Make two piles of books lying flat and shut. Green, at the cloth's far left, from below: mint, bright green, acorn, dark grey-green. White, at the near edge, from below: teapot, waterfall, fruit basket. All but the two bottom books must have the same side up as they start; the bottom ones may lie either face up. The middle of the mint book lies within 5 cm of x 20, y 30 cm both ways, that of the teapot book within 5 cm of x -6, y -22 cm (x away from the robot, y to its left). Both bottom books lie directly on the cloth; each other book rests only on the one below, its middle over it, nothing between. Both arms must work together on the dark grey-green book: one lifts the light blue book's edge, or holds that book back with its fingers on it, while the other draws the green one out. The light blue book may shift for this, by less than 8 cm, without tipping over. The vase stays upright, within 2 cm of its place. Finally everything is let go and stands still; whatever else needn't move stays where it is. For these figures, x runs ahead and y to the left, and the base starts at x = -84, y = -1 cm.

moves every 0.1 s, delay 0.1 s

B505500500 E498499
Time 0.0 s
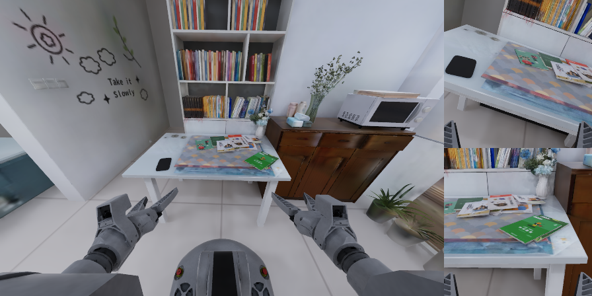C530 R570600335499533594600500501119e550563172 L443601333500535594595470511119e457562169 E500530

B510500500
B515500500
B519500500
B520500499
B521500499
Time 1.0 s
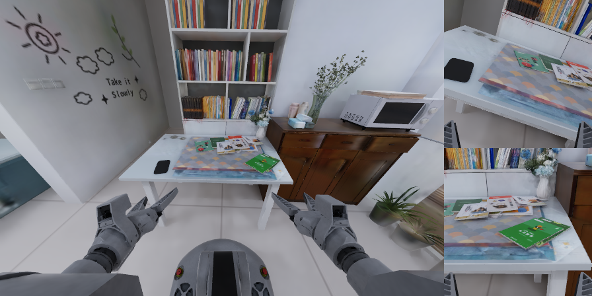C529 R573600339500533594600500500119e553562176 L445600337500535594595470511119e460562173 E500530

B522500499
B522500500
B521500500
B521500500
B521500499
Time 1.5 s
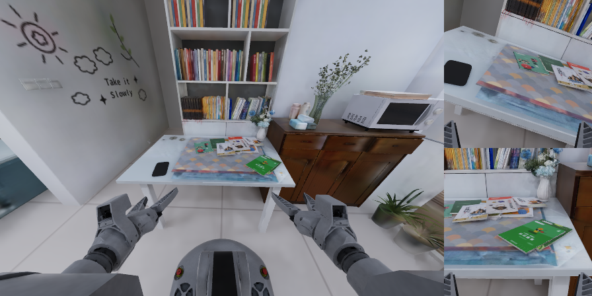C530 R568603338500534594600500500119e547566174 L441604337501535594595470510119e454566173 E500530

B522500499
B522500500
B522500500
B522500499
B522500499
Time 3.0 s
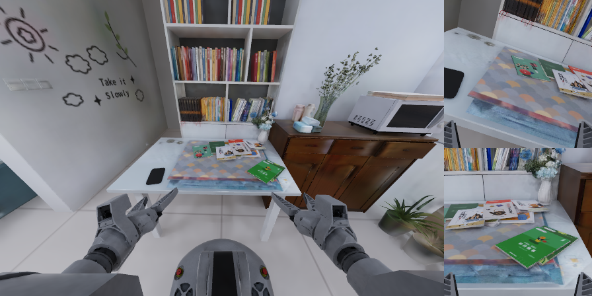C529 R566601338499534594600500501119e547564174 L439602335499535594595470512119e454564171 E500530

B522500499
B521500500
B521500500
B521500499
B522500499
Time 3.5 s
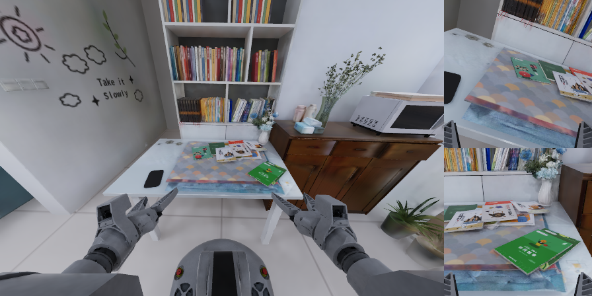C530 R570602339499534594600500500119e551565176 L443603337500535594595470511119e458564173 E500530

B522500499
B522500499
B522500499
B522500499
B521500500
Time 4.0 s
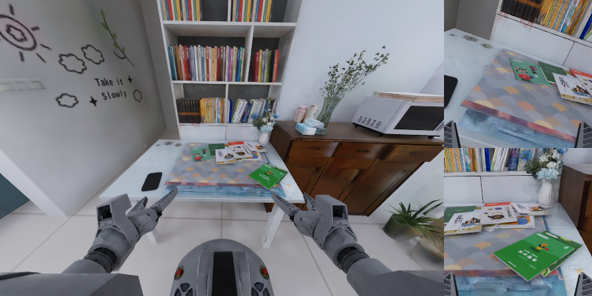C530 R571600337500534594600500499119e550563174 L444601337501535594595470510119e457562173 E500530

B521500500
B521500499
B522500499
B522500499
B522500499
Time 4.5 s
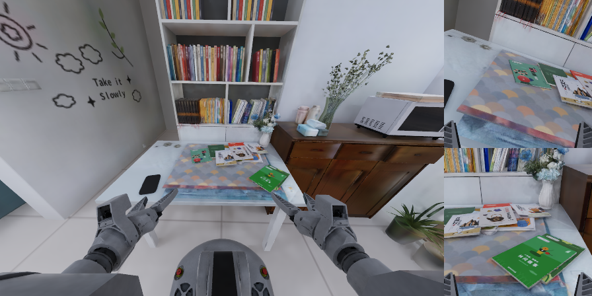C529 R567598341501534594600500499119e545560178 L440598341502535594595470509119e452560177 E500530

B522500499
B522500499
B521500499
B521499500
B521499500
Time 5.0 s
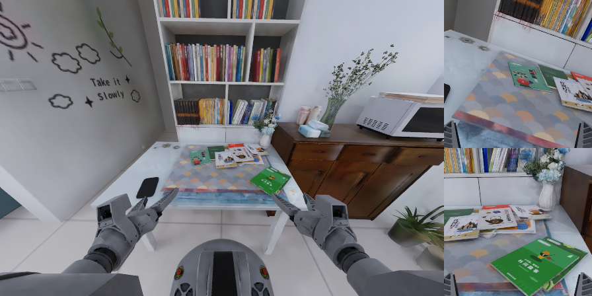C529 R570601345499534594600500501119e551564181 L443602343500535594595470511119e458564178 E500530

B522499499
B522499499
B522499499
B522499499
B522499499
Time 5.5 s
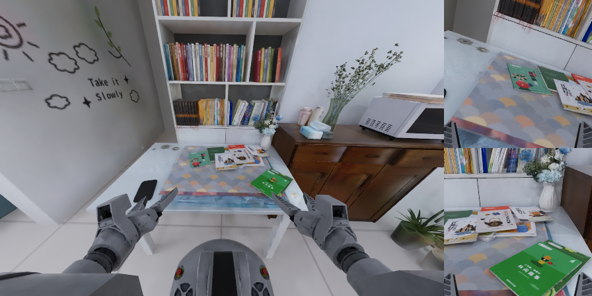C529 R570605335499534594600500501119e551568172 L443606333500535594595470511119e458568169 E500530

B522499500
B521499500
B521499499
B521499499
B521499499
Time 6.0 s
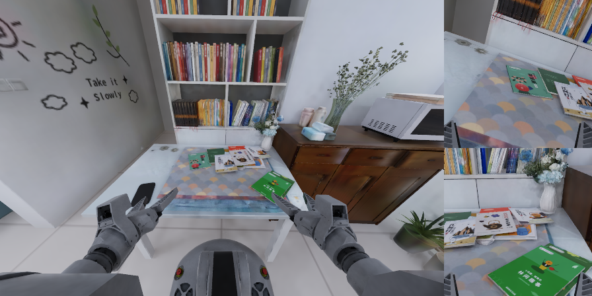C530 R569602337501534594600500499119e547565174 L442603337502535594595470509119e454564173 E500530

B522499499
B522499499
B522499499
B522499500
B522499500
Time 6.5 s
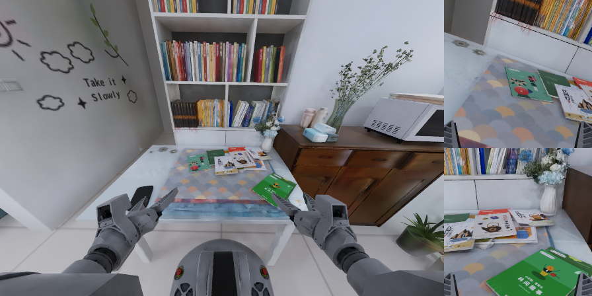C529 R569601339498534594600500502119e551564176 L442602336499535594595470512119e458564172 E500530

B522498499
B522498499
B522498499
B521498499
B521499499
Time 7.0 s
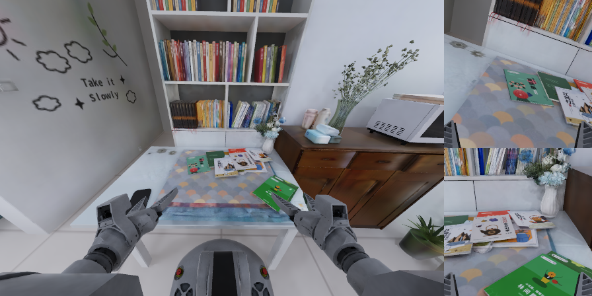C530 R571601337500534594600500499119e550563174 L444601337501535594595470510119e457563172 E500530

B521499499
B522499499
B522499500
B522499500
B522499499
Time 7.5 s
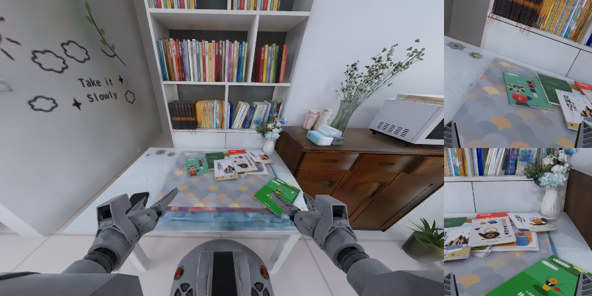C530 R569601337500534594600500500119e549564174 L442602336501535594595470510119e456564171 E500530

B522499499
B522498499
B522498499
B521498500
B521498499
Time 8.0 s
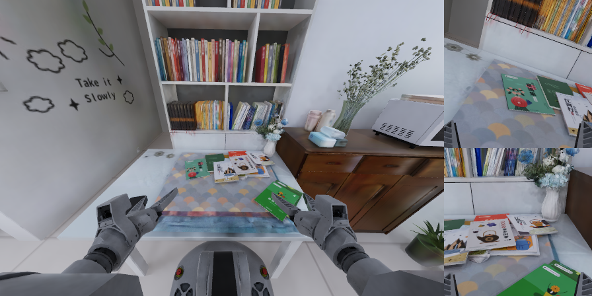C530 R571603338500534594600500500119e550566175 L444604337501535594595470510119e457565173 E500530

B521499499
B521499499
B522499499
B522499500
B522499499
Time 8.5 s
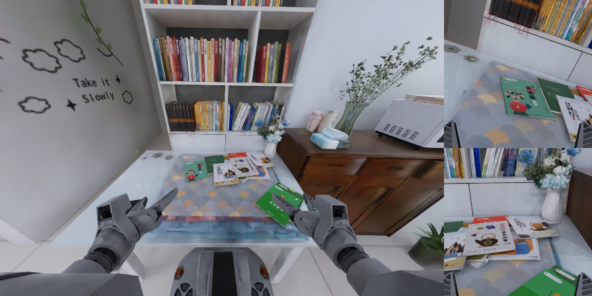C530 R568602339500534594600500500119e548564176 L441602338501535594595470510119e455564173 E500530

B522499499
B522498499
B522498500
B522498499
B522499499
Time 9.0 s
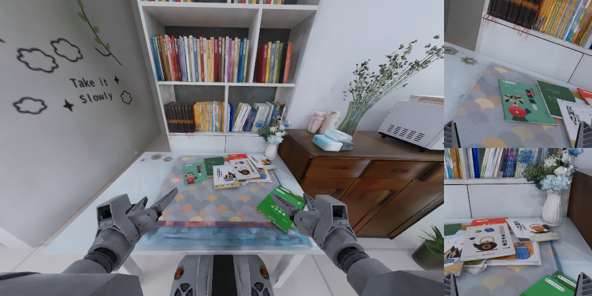C530 R571604339499534594600500502119e553566175 L444604335499535594595470512119e460566171 E500530

B522499499
B521499500
B521499500
B521499499
B516498499
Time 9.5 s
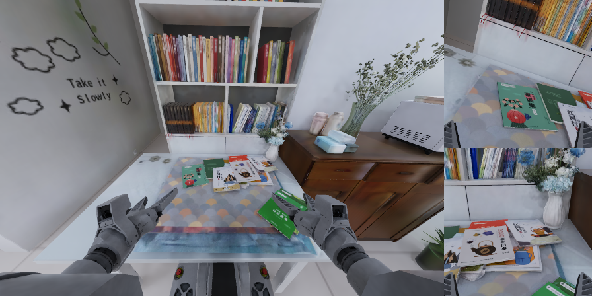C530 R570602337500534594600500500119e549565174 L443603337501535594595470510119e456564172 E500530

B512498500
B507498500
hold
hold
hold
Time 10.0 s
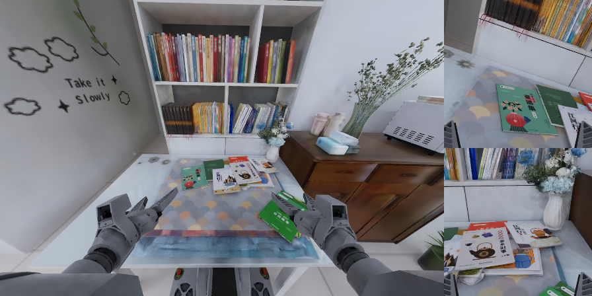C529 R569602335500534594600500500119e548565173 L442602335501535594595470510119e455566171 E500530

hold
R501501505500502506500 L506502513499501494495
R502502511499504512500 L511505527498502487495
R503501511500504510500 L510500528500501489500e489544531
R504499512501504510492e500521514 L510499530500501489493e485542534
R504502513500505513492e502524517 L512506531498502488493
R504502511499504510500 L511503528499502489500
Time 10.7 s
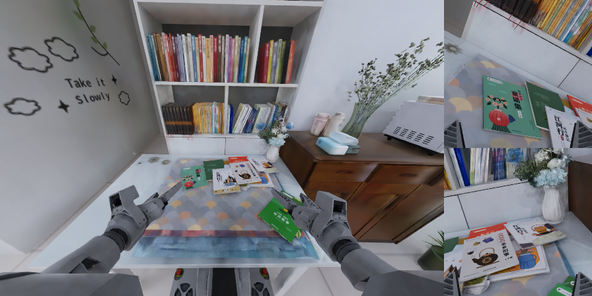C529 R570603340500535594598518494113e545572178 L447606345510537592588454509108e452582184 E500530

R504502512499504510496 L510502530499502489494
R506502513500505512495e498522521 L511505533497502487494e495534551
R506501512500505511500e505518515 L510502529498501489500e490525541
R503502506500502504495e506509507 L503500516500500496494e489510517
R501500502500500500495e502503502 L501499505500500499494e489501502
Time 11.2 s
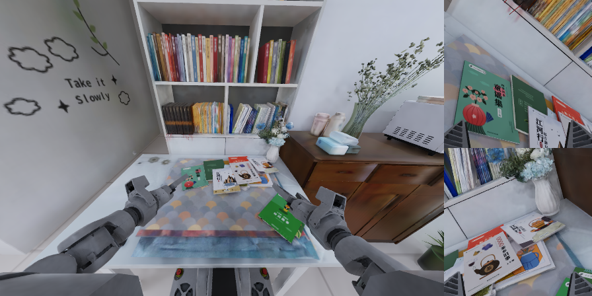C529 R572605345500536593593535486104e545582187 L451608358519538591578438509098e452598205 E500530

R502501506500502506500 L505503514498501494500
R504503511500504512500 L509509527496502489500
R506503511500505510500e503515516 L510506529497501489500e497515540
R506504511500505510496e509514513 L511503530497501489494e492512537
R506505512499505511496 L510509532496501489494
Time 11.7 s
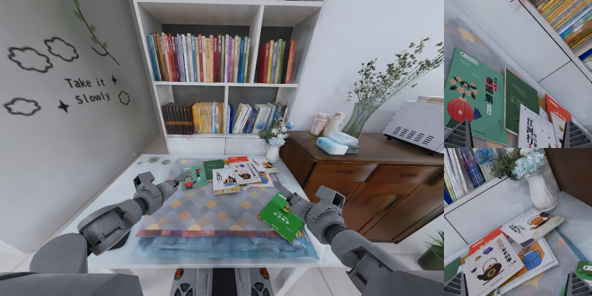C529 R573607348499537593586547482099e543587193 L455611368526539588569429511092e450603218 E500530

R507504511499504510500 L508507530496501490500
R505504512500504511495e506512515 L510506529496501489494
R506506512500505512495e510510511 L512507532495501488493e483504533
R508505510500505510500 L512507530496501489500e475502525
R508504511500505510495 L506512529495501491494
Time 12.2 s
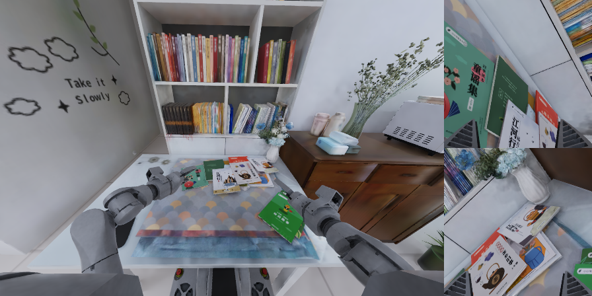C529 R575610353499538592574563475091e545593200 L461616382536540584554418516080e448607237 E500530

R508506512499506512495e508509511 L510512531494501490494
R506506511499505511500e514507506 L510507530494501490500
R507507510500505510496 L510507531494500490494e476496527
R506507511500505511500 L510509533494500490494e471494527
R506507510499505511500e507506508 L504514528493500492500
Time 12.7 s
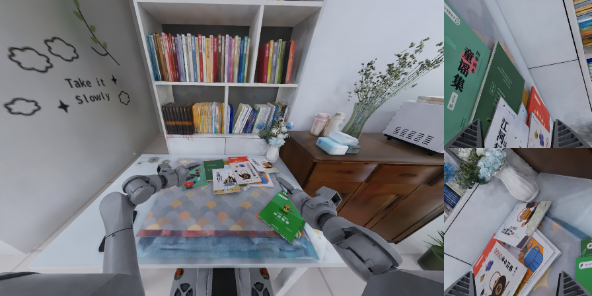C529 R578614358499539592558575469082e547596205 L467621396545542579540411524069e441606251 E500530

R508507512499506512495e510506508 L506515527493500491494
R508511513499507514495 L511516529494500490493
R505507510500505510500 L508510520496500494500e489493520
R505507510500505511495e505504506 L505511515497500496500e488494514
R506510512499506515495e507505508 L502518514497500496500
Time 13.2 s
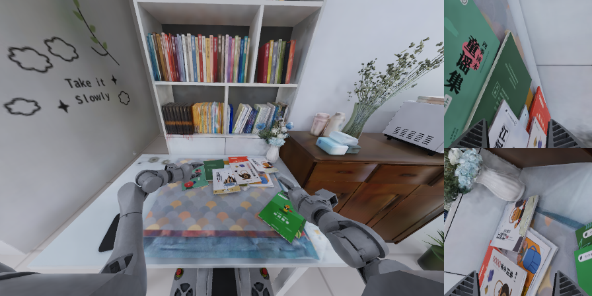C529 R580618363499541591538585463075e547599211 L471629408551543574528410533060e435603263 E500530

R508515513499507516493 L502524509498500498500
R508514514499508516500 L500525504
R508517512499508515493 L499516501
R507517510499507513495e505503505 L499508500
R505519507499505509500e512502497 L499503500
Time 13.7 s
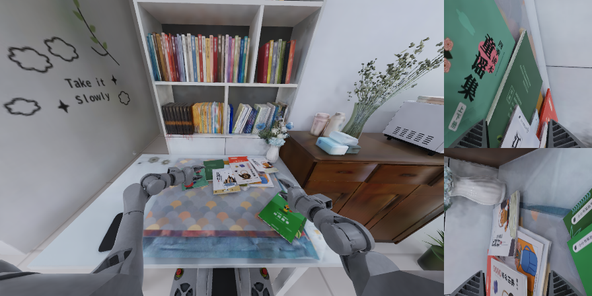C529 R583626369498542591510590458062e547601217 L472637411552543573526410534060e432601265 E500530

R503518504500503505500 L499503500
R502516501500502503500 L499502500
R501514500 L499502500
R501512499e510500494 L499502499
R501510499e511500493 L499502499
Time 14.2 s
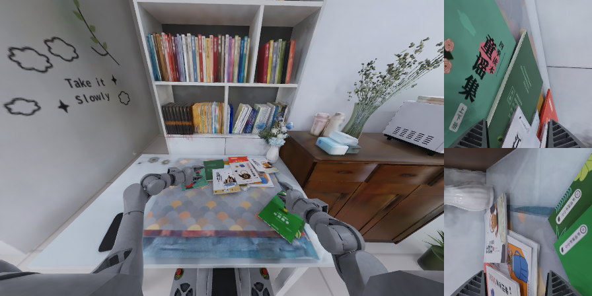C529 R584632371498542591502591458061e549601217 L471637411552543573526410535060e432601265 E500530

R501510498
R500509498
R501508498
R501508498
R501508499
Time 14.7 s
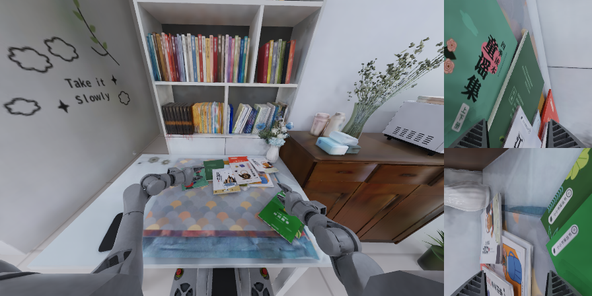C529 R584635371498542591502591458061e552601215 L471638411552543573526410535060e431602265 E500530

R500506499e506500497
R500503499e506500497
R501502498
R501502498
R501501498
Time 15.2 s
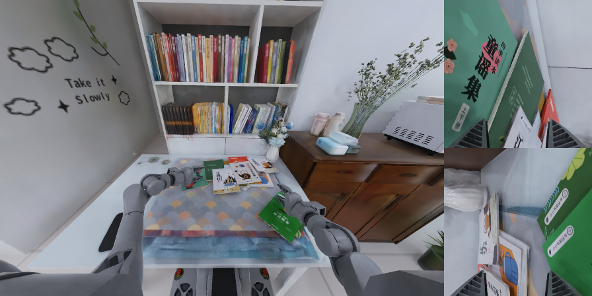C529 R584637371499542591502591458061e553601214 L471638411552543573526410535060e431602265 E500530

hold
hold
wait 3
L500502500
L500504500
L500506500
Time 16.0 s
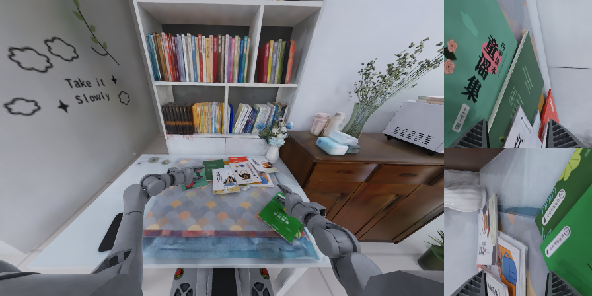C529 R584637370499542591502591458061e553601214 L471638411552543574526410535060e431601265 E500530

L500506500
L500506500
L500506500
L500506499
L501506499
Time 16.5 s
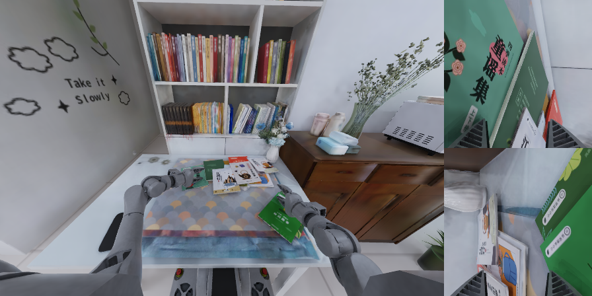C529 R584637370499542591502591458061e553601214 L471641411552543574526410535060e431601265 E500530

L501506500
L500505500
L500506499
L500500500500500500500
hold
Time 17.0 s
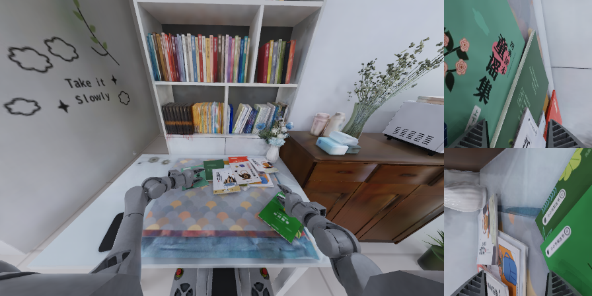C529 R584637370499542591502591458061e553601214 L471642411552542574525409534060e430601265 E500530

L500500499
L500499499
hold
hold
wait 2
R499503500
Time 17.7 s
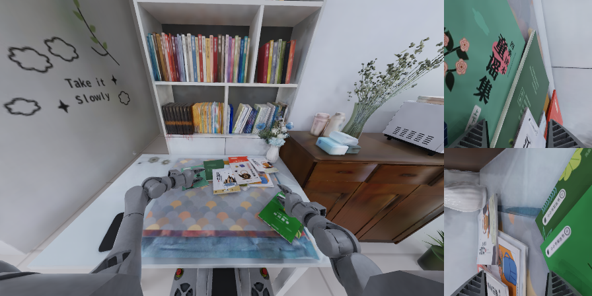C529 R584637370499542591502591458061e553601214 L471642411552543574526410534060e430601265 E500530

R499505500
R499505500
R500505500
R500506500499499500500
R500505500
